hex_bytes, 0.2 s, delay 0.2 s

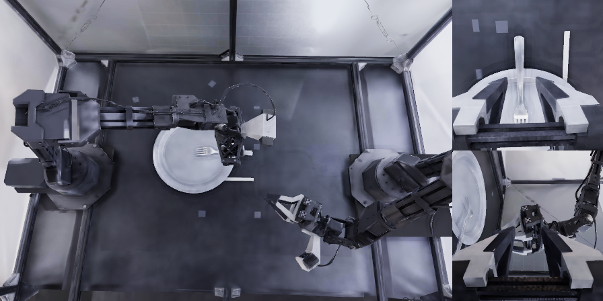R 98 691 82, -90 0 43, -1 -100 0, 29. L 26 768 242, 22 98 -1, -4 0 -100, 31. Camera 875, -1 96 28, 100 1 0

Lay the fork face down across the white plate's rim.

800800800800800800810800800800800800800795
